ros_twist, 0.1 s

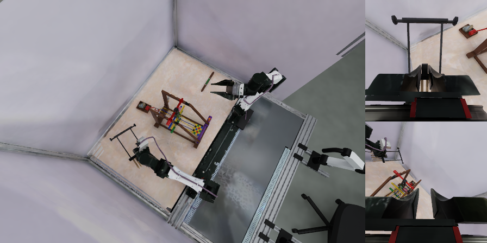R 210 -121 517, 83 56 4, 44 -70 56, 33. L 426 338 261, 93 -10 -35, -24 -90 -37, 18. Camera 128 300 1298, 15 -24 -96, -84 -54 1

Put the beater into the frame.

right_twist: {linear: {x: -0.032, y: 0.062, z: 0.115}, angular: {x: -0.46, y: -0.54, z: -0.12}}
right_gripper: {position: 0.034}
left_twist: {linear: {x: -0.061, y: -0.060, z: 0.124}, angular: {x: 0.22, y: -0.31, z: -0.15}}
left_gripper: {position: 0.000}
